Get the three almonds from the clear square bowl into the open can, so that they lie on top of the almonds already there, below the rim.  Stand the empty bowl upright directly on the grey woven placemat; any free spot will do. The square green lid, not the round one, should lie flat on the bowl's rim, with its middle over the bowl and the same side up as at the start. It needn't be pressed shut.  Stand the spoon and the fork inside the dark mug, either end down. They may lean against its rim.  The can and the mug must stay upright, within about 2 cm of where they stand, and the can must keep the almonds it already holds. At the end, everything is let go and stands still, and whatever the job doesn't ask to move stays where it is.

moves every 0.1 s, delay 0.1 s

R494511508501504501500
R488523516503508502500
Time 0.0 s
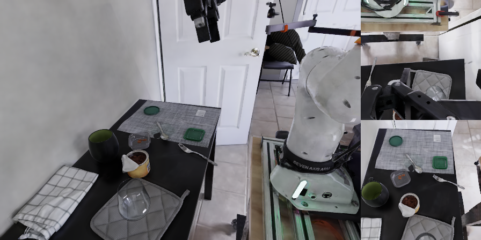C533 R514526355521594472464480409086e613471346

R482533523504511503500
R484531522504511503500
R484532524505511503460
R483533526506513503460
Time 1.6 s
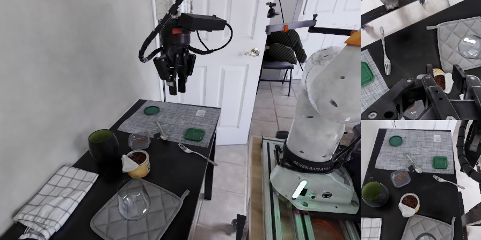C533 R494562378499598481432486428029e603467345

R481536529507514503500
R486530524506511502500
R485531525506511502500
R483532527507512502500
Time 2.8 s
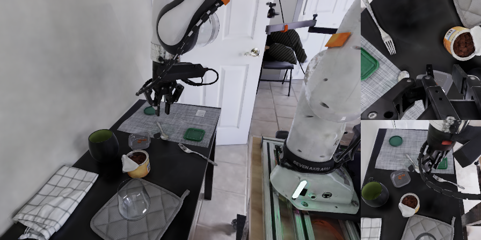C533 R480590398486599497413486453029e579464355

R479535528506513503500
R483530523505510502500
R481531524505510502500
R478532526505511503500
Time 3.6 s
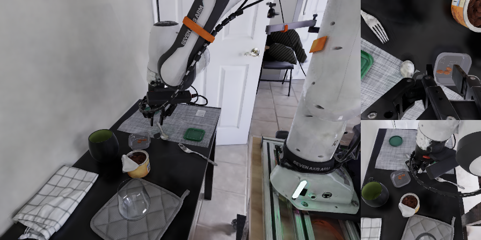C533 R472607410482598510406485471029e560467366

R483520520503508502500
R487514515502505502500
R488511512502504502500
R489509510502504502500
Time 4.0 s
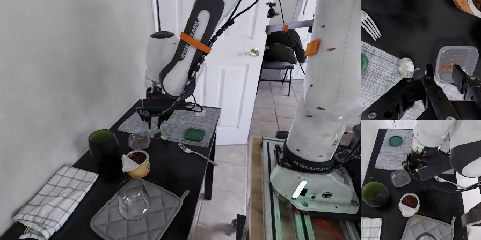C533 R469613414481597513404485477029e554470371

R489508509502504502500
R490508508502504502500
R490508508502503502500
R490508508502503502500
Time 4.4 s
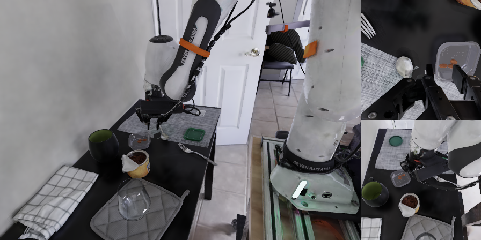C533 R467616416481597515403484480029e550472373

R491508508502503501500
R492506507502502501500
R493504505
R494501504
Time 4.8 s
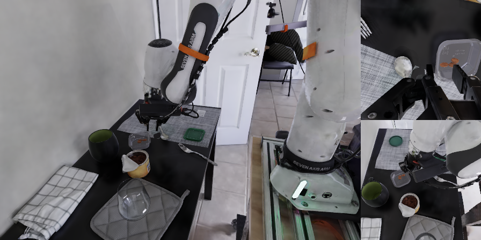C533 R466618418481597516403484482029e548473374

R495500504
R495499503
R496499503
R496500502
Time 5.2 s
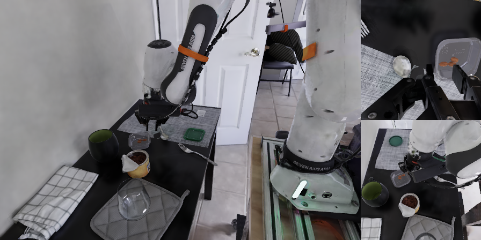C533 R465618418480597517403483482029e547474374

R498500501
hold
hold
hold
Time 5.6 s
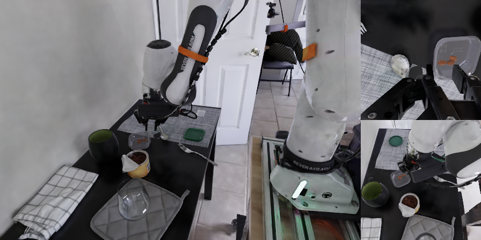C533 R465618419480596517403483482029e546474374

hold
R498511504
R496521508500498500500
R494530511
R492535511500497500500
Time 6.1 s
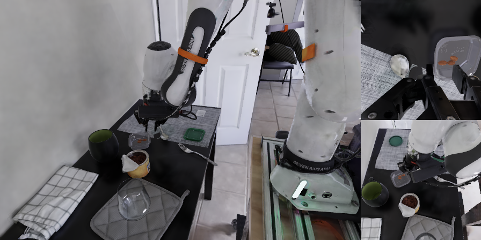C533 R464620419480596518403483482029e545475375

R492535511500497500500
R491533510500497500500
R492530509
R492528508
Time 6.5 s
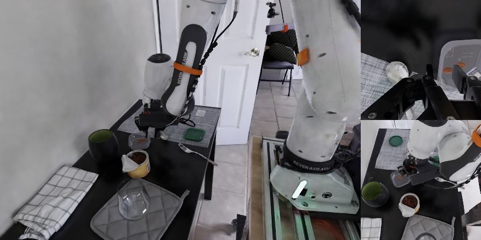C533 R463630422479596517403482481029e537481379

R494519506
R495511504
R497504503
R498500502
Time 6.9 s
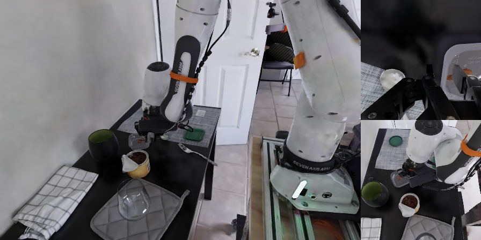C533 R461636423479596517403482481029e532486381

R499499502500498500471
R500499501500498499471
R501499501500498499474
R502500501500499499483
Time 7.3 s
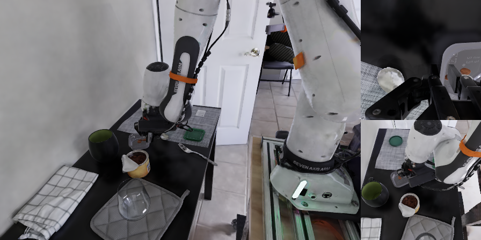C533 R460636423479596517404482480012e532486381

R502500500500500499493
R502500500
R502500500
R502500500
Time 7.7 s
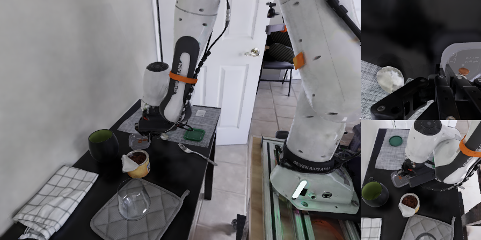C533 R460636423479596517404483479004e532486381

R502500500
hold
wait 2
R502490500
R501480499
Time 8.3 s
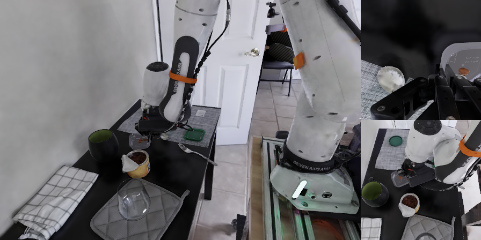C533 R461636424479596517404483479004e532486381

R501470499
R499462498
R500468497
R503478496
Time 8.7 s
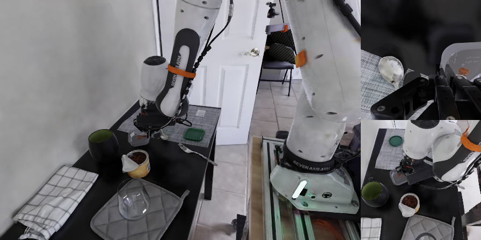C533 R460630424481597517403484480004e535483380

R505488495
R505494495
R503496495
R502496496
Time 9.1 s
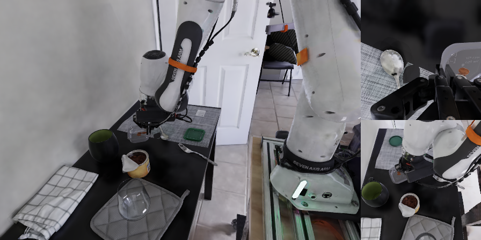C533 R461627424481597517403484480004e538480379

R501495497
R501496498
R500497499
hold
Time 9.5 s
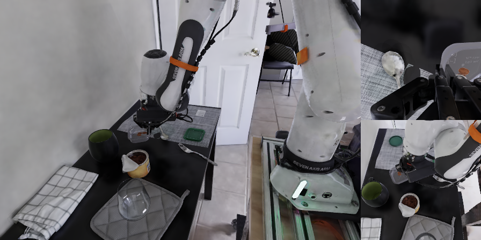C533 R461626423480597517403484479004e539480379

hold
hold
hold
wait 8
R502486491494502495497
